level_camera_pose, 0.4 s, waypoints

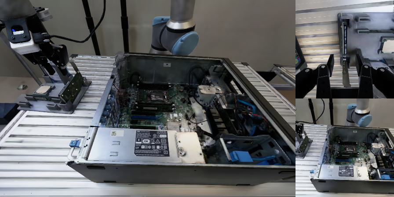R -298 252 356, 6 100 6, -100 5 8, 44. Camera 398, 4 72 69, 100 -5 0
R425563339506600506400505508044

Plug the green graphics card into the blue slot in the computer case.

R426583340506600507400506508044
